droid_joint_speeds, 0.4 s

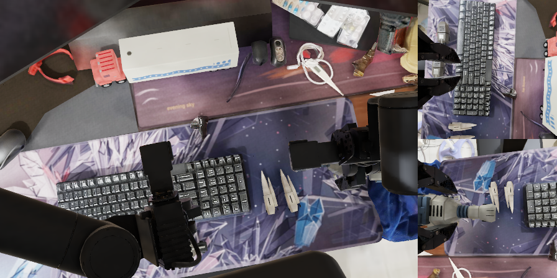R joints 90 -115 -72 -144 -50 77 21, 280 -237 97, 0 0 -100, 100 -6 0, 63. L joints -99 38 -132 -151 145 -32 73, 241 91 124, 21 1 -98, 4 -100 0, 29. Camera 167 36 1088, 19 -3 -98, -17 -99 0

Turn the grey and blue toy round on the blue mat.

[0.32, -0.12, -0.54, 0.50, -1.50, 0.17, -1.29, 0.80, 0.00, 0.00, 0.00, 0.00, 0.00, 0.00, 0.00, 0.73]
